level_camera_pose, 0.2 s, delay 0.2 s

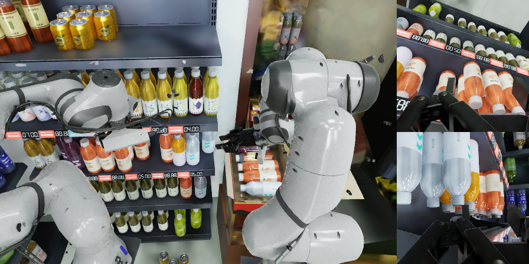R 94 800 805, -82 49 29, -34 -2 -94, 53. L -267 682 666, -10 97 24, -92 0 -38, 74. Camera 1022, 0 68 74, 100 0 0
R523700451418549529466498406053 L433670417490597524408500462074

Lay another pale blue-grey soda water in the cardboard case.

R515708464408514536464500407052
